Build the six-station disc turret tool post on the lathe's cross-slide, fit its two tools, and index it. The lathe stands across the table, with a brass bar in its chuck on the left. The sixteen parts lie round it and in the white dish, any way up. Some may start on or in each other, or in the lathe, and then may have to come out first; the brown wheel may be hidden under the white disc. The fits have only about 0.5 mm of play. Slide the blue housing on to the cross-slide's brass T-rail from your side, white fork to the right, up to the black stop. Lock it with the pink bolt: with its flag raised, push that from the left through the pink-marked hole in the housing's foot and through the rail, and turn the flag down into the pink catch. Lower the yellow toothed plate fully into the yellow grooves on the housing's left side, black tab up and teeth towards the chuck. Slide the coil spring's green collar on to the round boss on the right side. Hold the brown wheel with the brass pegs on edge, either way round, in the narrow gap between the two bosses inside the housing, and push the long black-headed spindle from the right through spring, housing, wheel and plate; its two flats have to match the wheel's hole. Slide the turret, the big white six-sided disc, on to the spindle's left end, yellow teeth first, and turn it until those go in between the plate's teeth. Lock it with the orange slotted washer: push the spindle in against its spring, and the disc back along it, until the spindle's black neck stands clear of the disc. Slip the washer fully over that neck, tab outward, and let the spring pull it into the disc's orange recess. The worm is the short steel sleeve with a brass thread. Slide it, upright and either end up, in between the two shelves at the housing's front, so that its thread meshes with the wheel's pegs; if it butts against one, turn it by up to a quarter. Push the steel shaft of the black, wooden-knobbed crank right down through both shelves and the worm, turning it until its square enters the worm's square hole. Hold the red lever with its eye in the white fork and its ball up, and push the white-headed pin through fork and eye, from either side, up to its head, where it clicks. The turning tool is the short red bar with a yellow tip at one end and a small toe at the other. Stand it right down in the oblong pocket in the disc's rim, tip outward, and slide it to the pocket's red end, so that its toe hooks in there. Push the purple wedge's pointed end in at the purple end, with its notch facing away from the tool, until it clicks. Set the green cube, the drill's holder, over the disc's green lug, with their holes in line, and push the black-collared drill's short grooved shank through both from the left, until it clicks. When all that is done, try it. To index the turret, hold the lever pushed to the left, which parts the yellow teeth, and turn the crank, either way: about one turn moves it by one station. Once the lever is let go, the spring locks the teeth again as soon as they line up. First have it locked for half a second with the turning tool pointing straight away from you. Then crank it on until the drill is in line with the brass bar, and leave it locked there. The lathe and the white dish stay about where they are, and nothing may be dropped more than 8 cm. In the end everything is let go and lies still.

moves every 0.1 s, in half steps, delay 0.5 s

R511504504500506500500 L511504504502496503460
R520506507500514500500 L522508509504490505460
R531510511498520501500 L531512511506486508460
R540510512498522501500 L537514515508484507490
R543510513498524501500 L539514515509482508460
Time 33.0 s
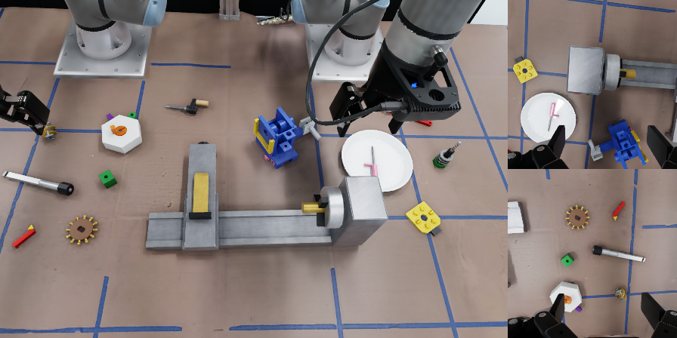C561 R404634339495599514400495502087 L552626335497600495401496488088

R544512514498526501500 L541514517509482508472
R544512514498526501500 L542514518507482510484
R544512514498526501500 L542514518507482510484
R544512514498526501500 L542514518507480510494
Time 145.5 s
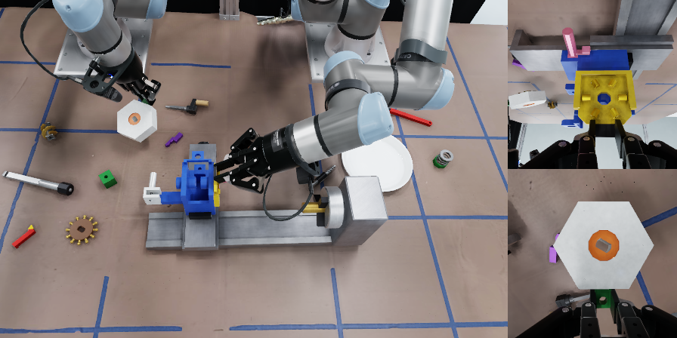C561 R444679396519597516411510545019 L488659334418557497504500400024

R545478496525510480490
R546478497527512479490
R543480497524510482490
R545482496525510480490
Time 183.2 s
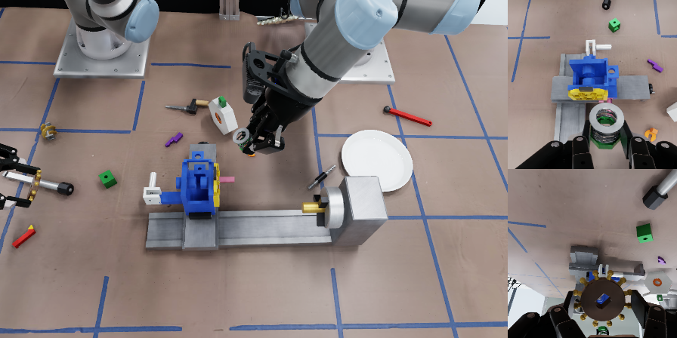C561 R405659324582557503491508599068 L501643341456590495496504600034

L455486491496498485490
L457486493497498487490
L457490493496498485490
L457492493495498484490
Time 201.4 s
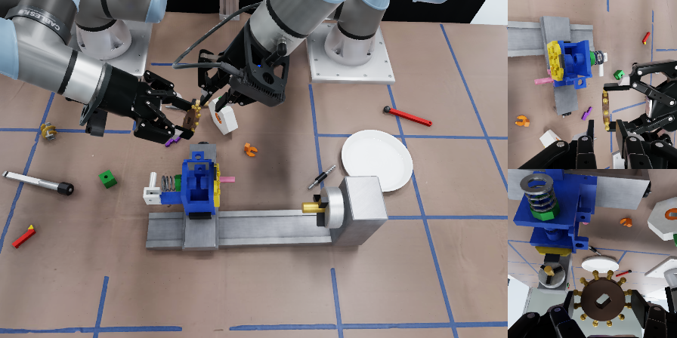C561 R478642353582557503492507599068 L486629353448585501415448503027

R506490501 L501496502501496504500
R504490499 L501496502501496504500
R504490499 L501494502501496504500
R504490499 L501494502501496504500
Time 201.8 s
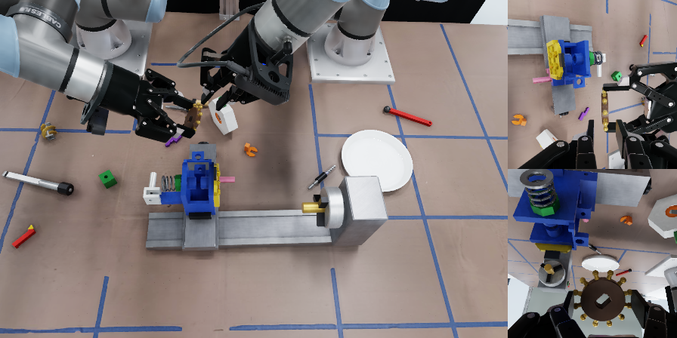C561 R479641353582557503492507599068 L486628353446584500416446501027

R506490501 L501494502501496504500
R506490501 L501496502501496504500
R506490501 L501496502501496504500
R504492499
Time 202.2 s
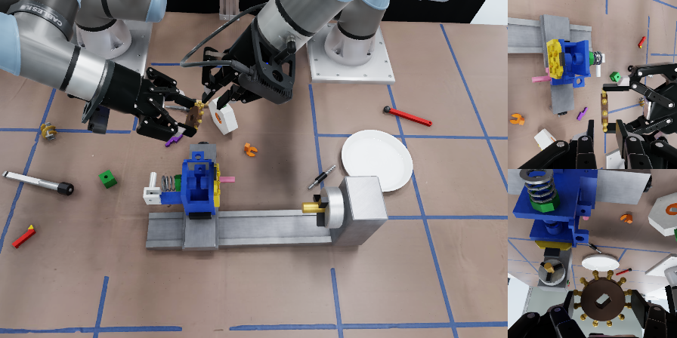C561 R479640353582558502492507599068 L486628353445583499417445499027

R504494499
R502496499
R502496499
hold
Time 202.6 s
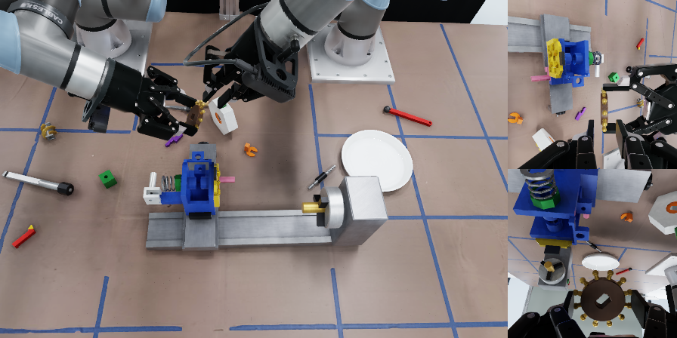C561 R480639353582558502492507599068 L487627353443582499418443498027

hold
hold
hold
hold
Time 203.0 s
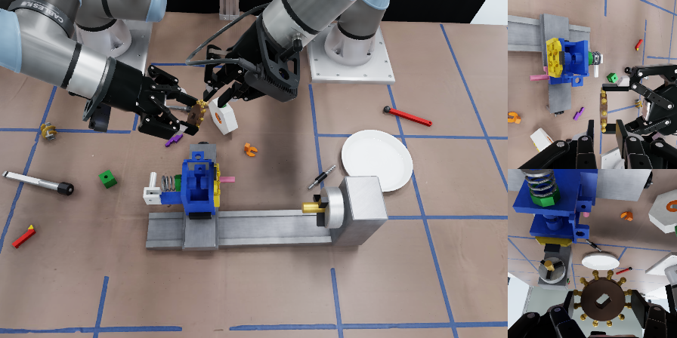C561 R480639353582558502492507599068 L487627354442582498418442497027

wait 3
L496506498
L490512497
L486516498
L485520497
L483520498500502497500
L487518500
L487518500
L489514499
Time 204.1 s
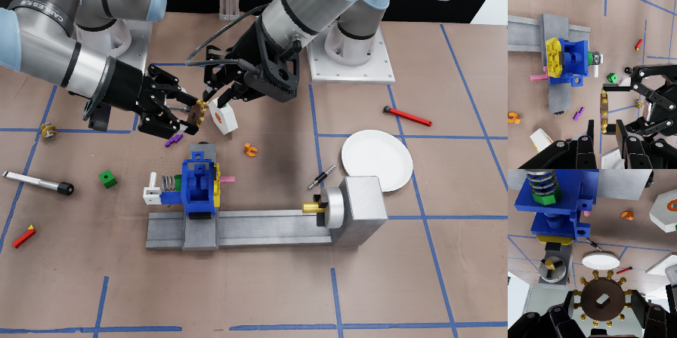C561 R480638353582557502492507599068 L486627353443582498418443497027

L489514499
L492512499
L492512499
L493512500
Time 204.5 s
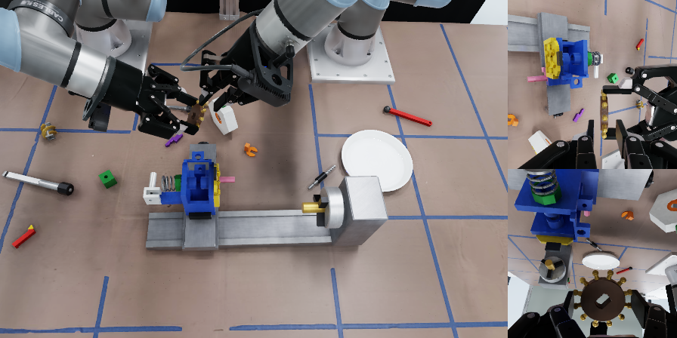C561 R480638353582557502492507599068 L484630353443582499418443497027

L493512500
L493512500
L494512502
L494510502
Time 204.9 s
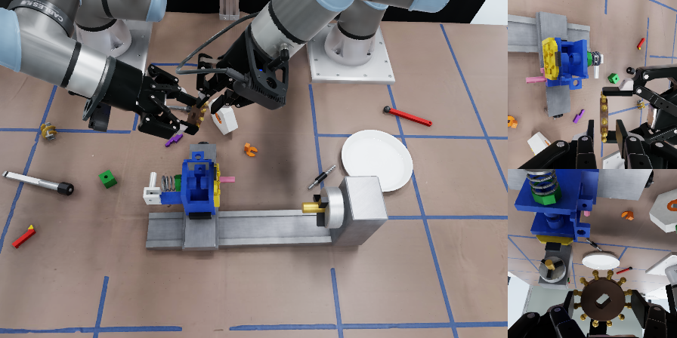C561 R480638353582557502492507599068 L483631353444583499417444498027

L494510502
L494510502
L496508501
L496508501
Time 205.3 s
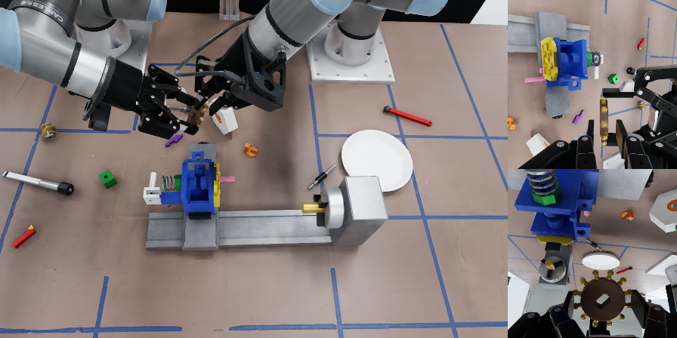C561 R480638353582557502492507599068 L482632353444583499417444498027

L496508501
L496510501
L496510501
L496510501
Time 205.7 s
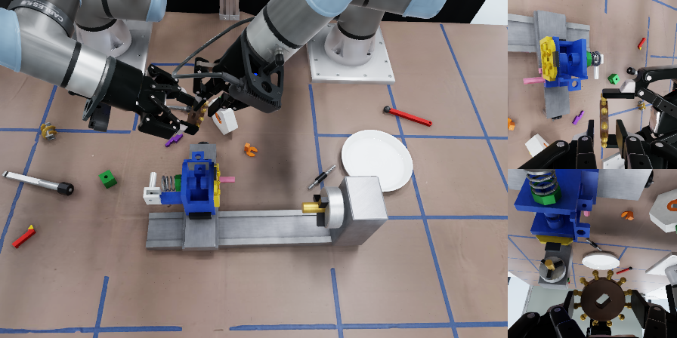C561 R480639353582557502492507599068 L482633353444583499417444498027

L496508501
L496506501501500502474
L498504501501500502474
L498504501501500502474
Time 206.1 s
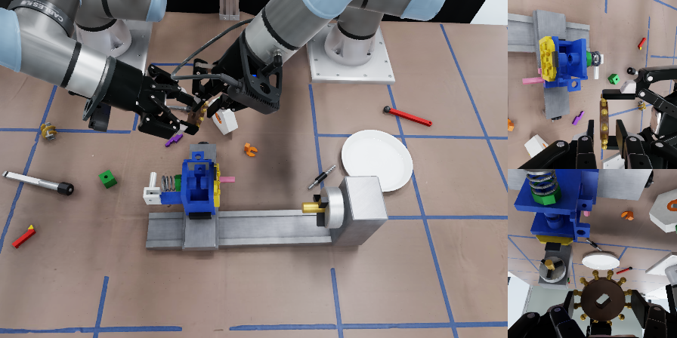C561 R480639353582557502492507599068 L481634353444583499417444498026

hold
L500502500500500500487
L500500500500500500490
L500500500500500500490
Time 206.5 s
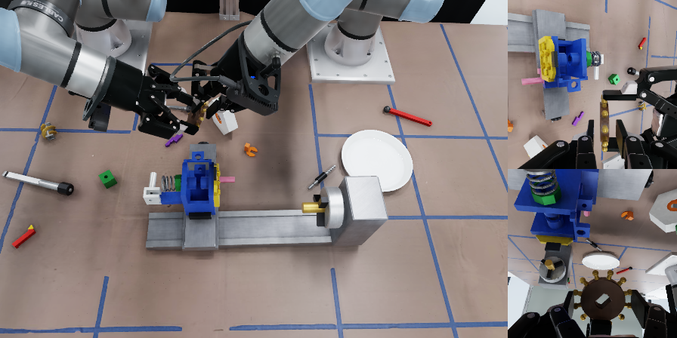C561 R480639353582557502492507599068 L481634353444583499418444498026

L500500500500500500490
hold
hold
hold
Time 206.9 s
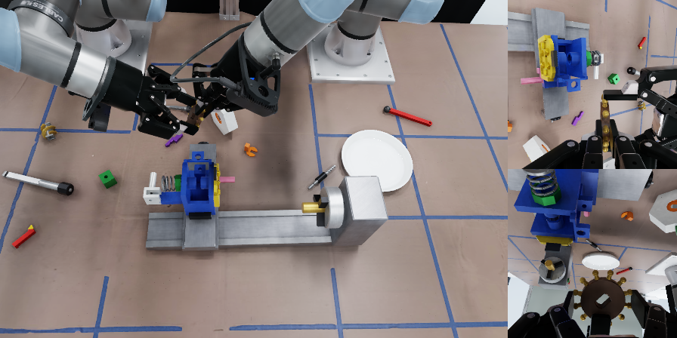C561 R480639353582558502492507599068 L481635353443582499418443498010

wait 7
R501500502500500500516
R501500502500500500516
R501500502500500500516
R500498500498500501516
R500498500498500501516
hold
hold
hold
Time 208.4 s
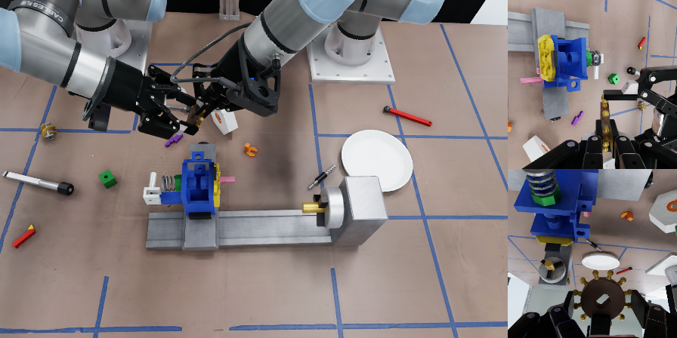C561 R480639353582558502492507599068 L481635353443582499418443498010

hold
hold
hold
hold
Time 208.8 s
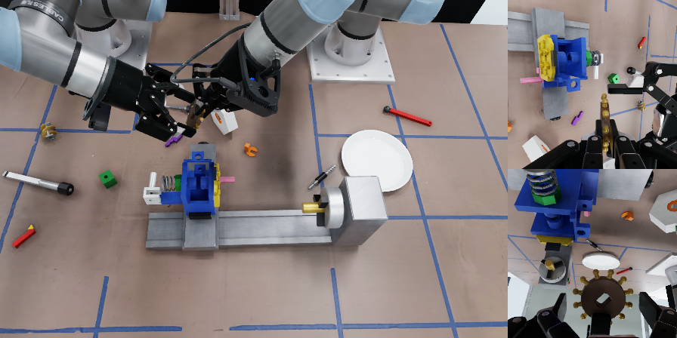C561 R480639353582558502492508599084 L481635353443582499418443498010

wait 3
R492494499
R482486499
R472480499
R470478498
R468476497
R466476498
R463472498
R468476497
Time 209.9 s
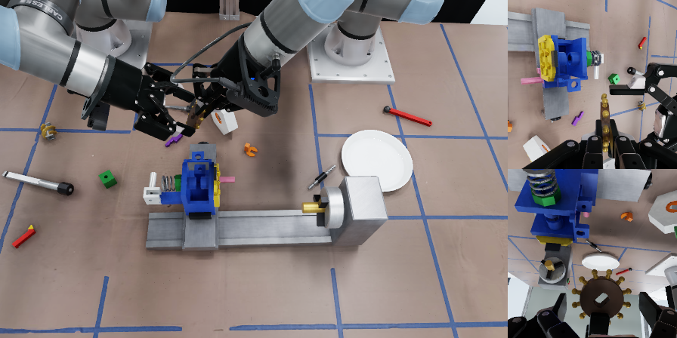C561 R479638353581558502492508599084 L481635353443582499418443498010

R476482498
R483488498
R492492499
R494496499
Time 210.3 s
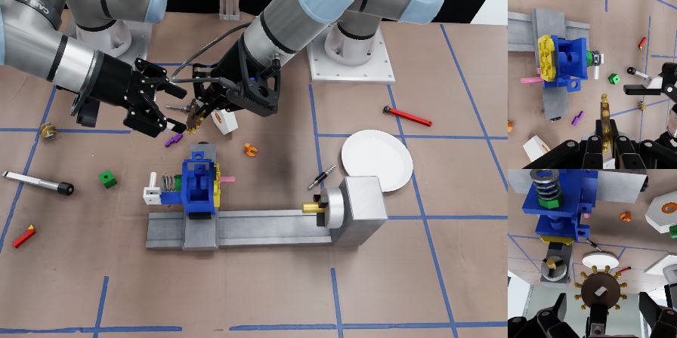C561 R475635353581558502492508599084 L481635353443582499418443498010

R496498498
hold
hold
hold
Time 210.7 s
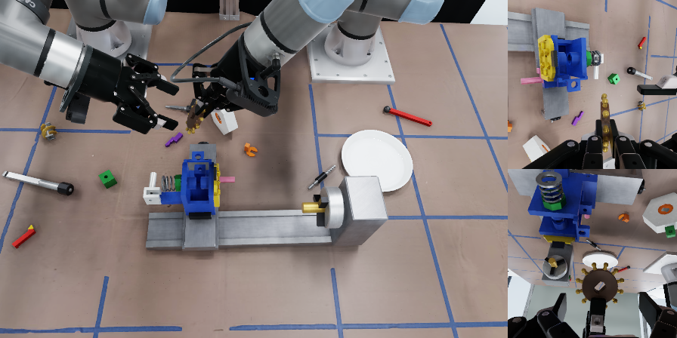C561 R473633353581558502492508599084 L481635353443582499418443498010

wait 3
R492506499501500502460 L498506491505500494490
R482514499501502504460 L499510483509502485490
R472520496502504506460 L498514474514504479490
R468524497503504508490 L497518470517506477490
R465528497503506508465 L497518467520506474490
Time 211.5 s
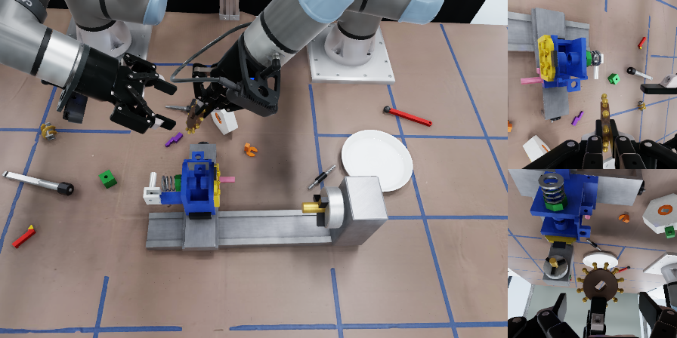C561 R472633353581558502492508599084 L481635353443582499418443498010

R462530496502506509482 L497520467522506473490
R462530496502506509500 L498520464521506471490
R462530496502504509500 L499520466521506471490
R462530496502504509500 L498518464521506471490
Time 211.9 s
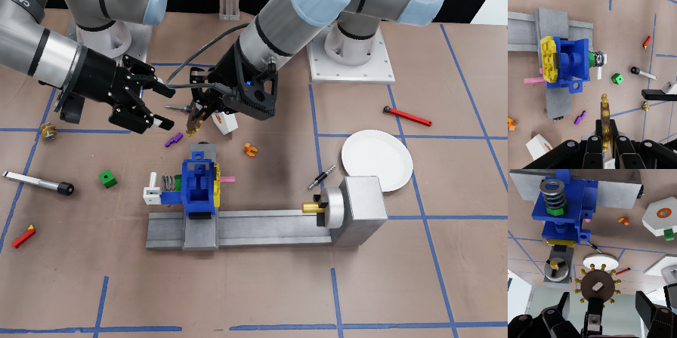C561 R470634353580560501493507599061 L481636351448585503415448496010

R461530495502504509500 L498518464521506471490
R461530495502506509500 L498520464521506471490
R461530495502506509500 L497520467520506474490
R462530496503506510500 L497520467520506474490
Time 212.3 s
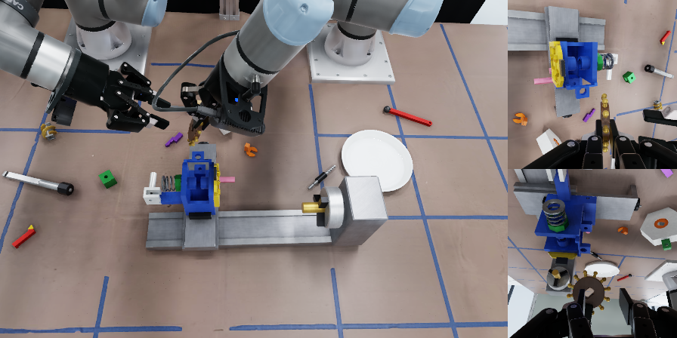C561 R465638352578562500495506600042 L480638347458590512409458494010

R462530496503506510500 L497520467522506473490
R461532495503506510500 L498520464521506471490
R462530496503506508500 L498518464521506471490
R461532495503506508500 L499520466521506471490
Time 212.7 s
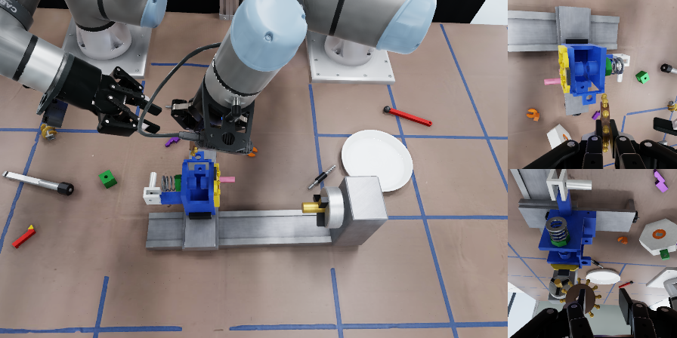C561 R460641351576565499497506600042 L480640342469593521405470494010

R462532496503504508500 L499522466520506474490
R461532495502504509500 L497526467520506474490
R462530496502504509500 L498526468520506474490
R462530496503504510500 L498532474515506481490
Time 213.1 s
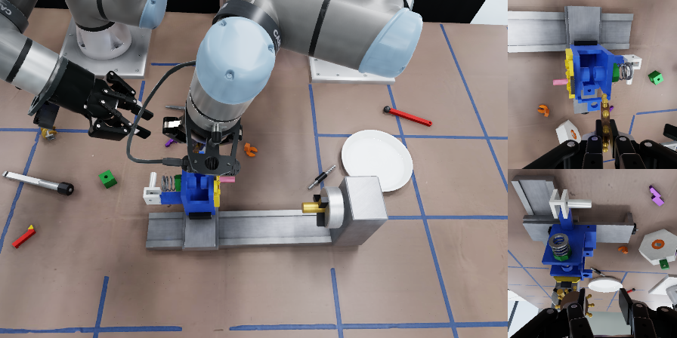C561 R456644351573569498499505600042 L480642338480594529402481494010

R462530496503506510500 L498536481511504484490
R461532495503506510500 L499540488507504490490
R462532496502506509500 L500540493505502494490
R462532496502506509500 L499532496504502495490
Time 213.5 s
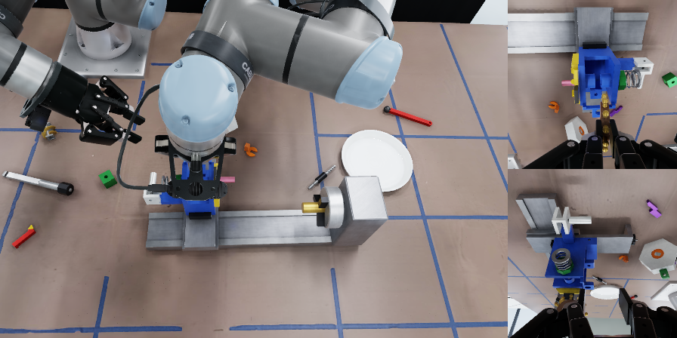C561 R451648350570571497501504600042 L479644334491592538400492495010

R462532496503506508500 L500522497
R461532495505506509500 L500514497
R462530496503506508500 L502508499
R462530496503506510500 L500506500
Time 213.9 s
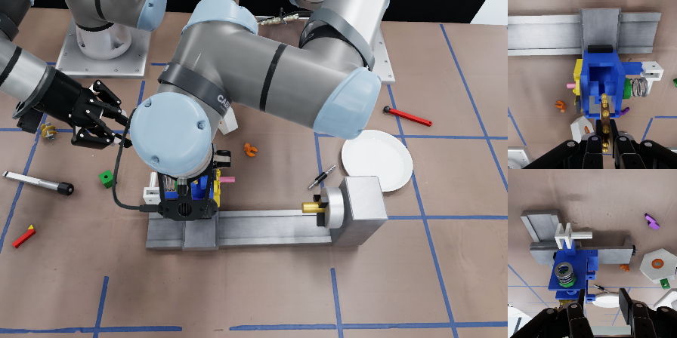C561 R446651349567574496503503600042 L479648332497591542400499497010

R462530496502504509500 L500504500
R461532495502504509500
R462530496502504509500
R461530495502506509500
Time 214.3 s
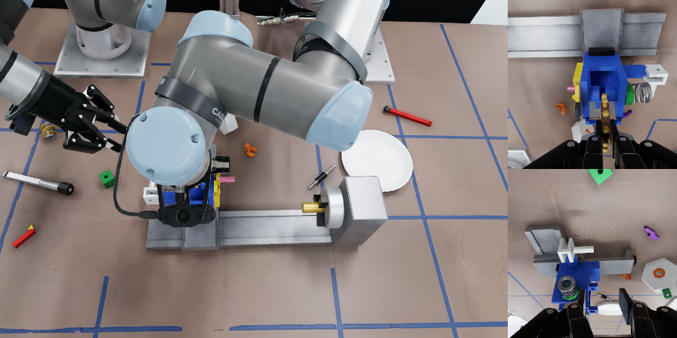C561 R442654349564576495505502600042 L479650331499591542400500497010

R462530496503506510500
R459532496505506509500
R462532496505506509500
R462532496503506508500
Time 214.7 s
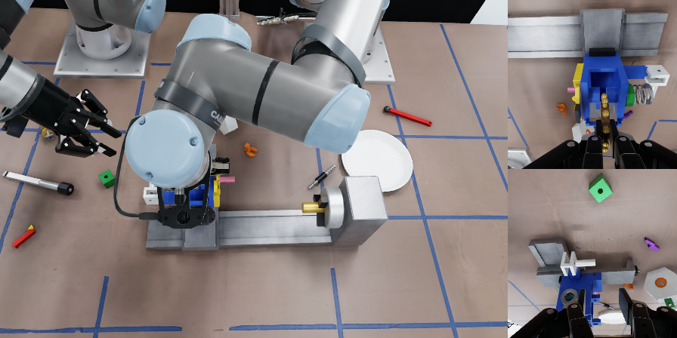C561 R437658348561579494507502600042 L479651331499590543400500498010

R462532496502506509500
R462532496502506509500
R462530496502504509500
R462530496502504509500
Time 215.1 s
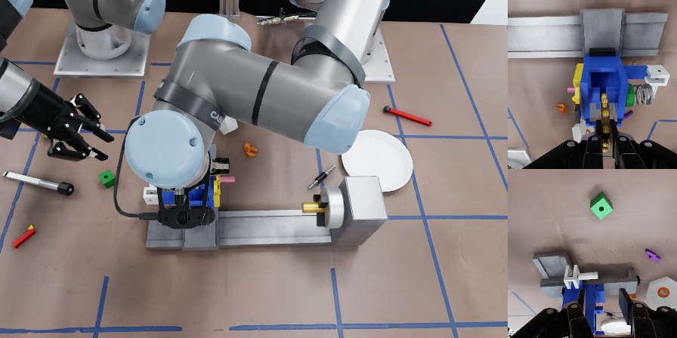C561 R432661347558581494509501600042 L479651331499590543400500498010

R460530498503504510500
R459532496503506510500
R462530496505506509500
R462530496503506508500
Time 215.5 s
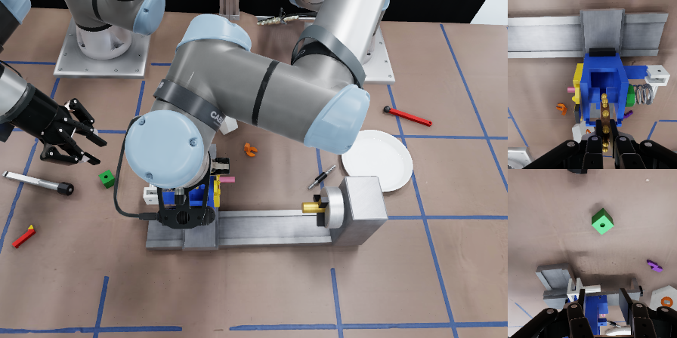C561 R427664347555584493512501599042 L479651331499590543400500498010

R462530496503506508500
R462532496502506509500
R462530496502506509500
R462532496502506509500
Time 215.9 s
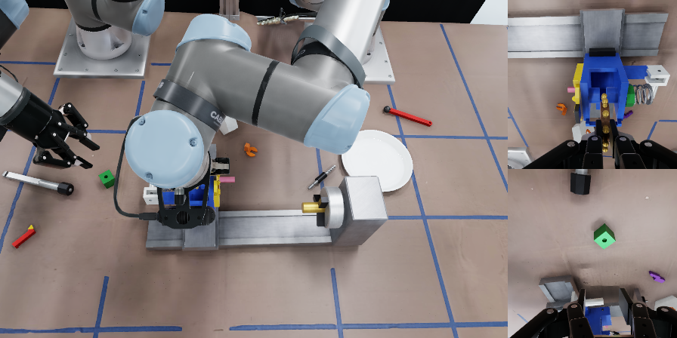C561 R422668346551586493513501599042 L479651331499590543400500498010

R462532496502504509500
R460532498503504510500
R462530496503504508500
R462530496505506509500
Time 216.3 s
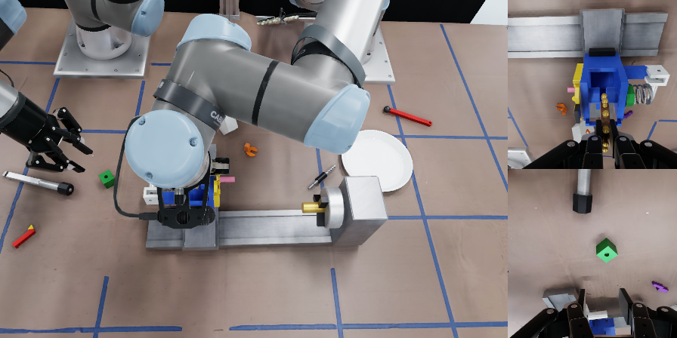C561 R418671346548588492516500599042 L479651331499590543400500497010

R462530496503506508500
R462530496502506509500
R462530496502506509500
R472524499502504506500
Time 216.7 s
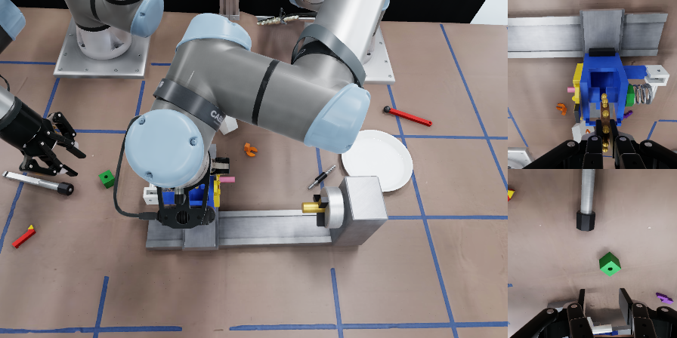C561 R413674345544590492518500598042 L479651331499590543400500497010

R473522498502504506500
R476522498502504506500
R476522498502504506500
R476522498502504506500
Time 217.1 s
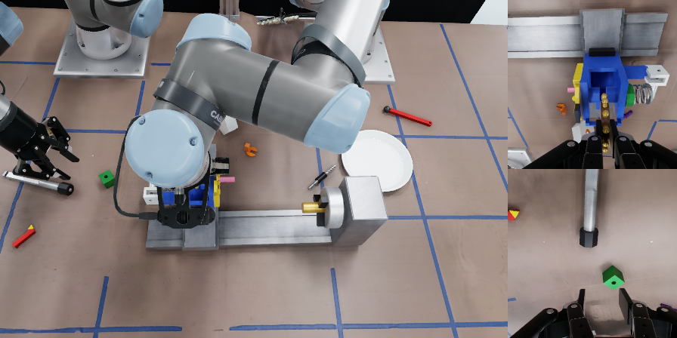C561 R408678344540591492520500598042 L479651331499590543400500497010

R477520500502504506500
R479518499502502506500
R482516499
R484514499
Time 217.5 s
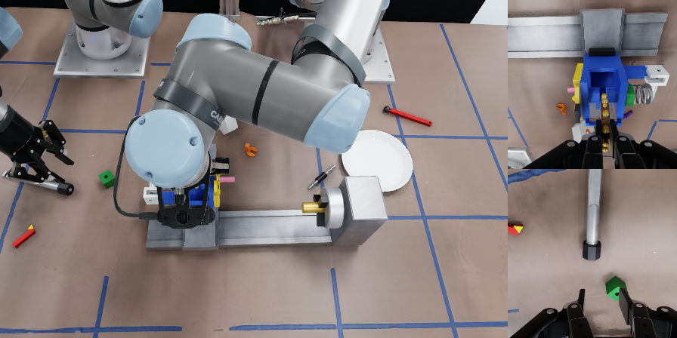C561 R405680344538592492522500598042 L479651331499590543400500498010

R484514499501502504500
R486512498
R486512498
R489512499
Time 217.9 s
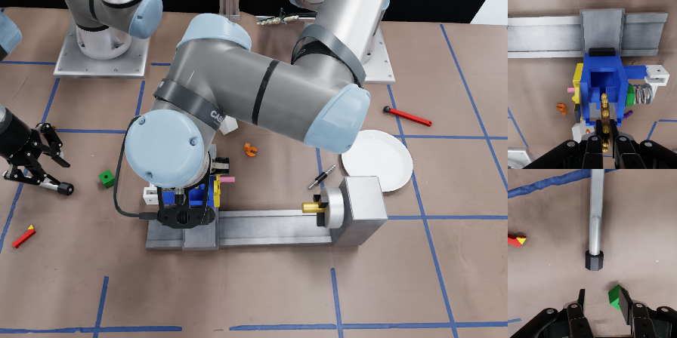C561 R402682344535593492523500597042 L479651331499590543400500498010

R490512500
R491510502501502502500
R491510502
R493508500
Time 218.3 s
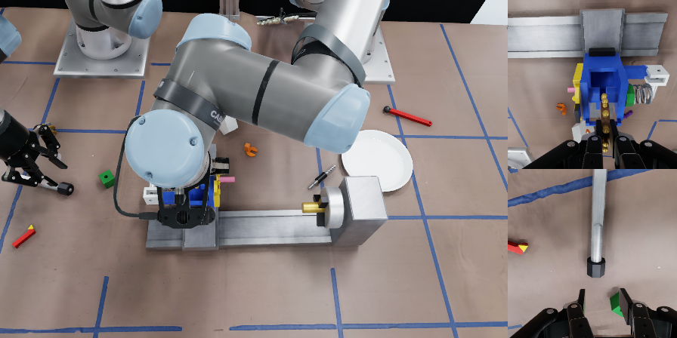C561 R400683343534594492523500597042 L479651331499590543400500498010

R494508502
R494508502501502502500
R494508502
R494508502
